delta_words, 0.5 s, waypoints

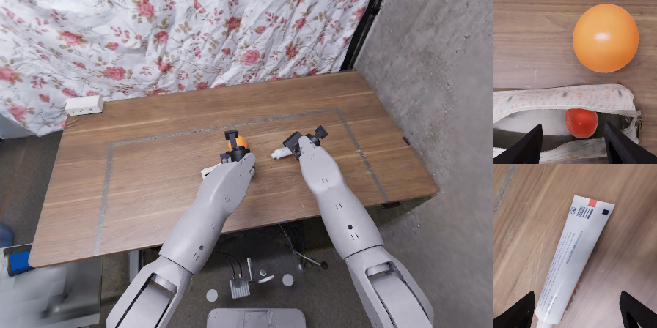R 203 765 539, 9 83 56, 65 38 -66, 71. L -42 764 485, -14 84 52, 97 1 25, 52. Base. Head 0 59. Camera 847, 0 85 53, 100 -1 0

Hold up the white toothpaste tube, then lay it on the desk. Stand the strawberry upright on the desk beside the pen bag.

R left 10 down 14 away 16 tipnear 2 cw 13 close 5 L right 3 down 1 near 1 tipaway 0 close 1 B500500500
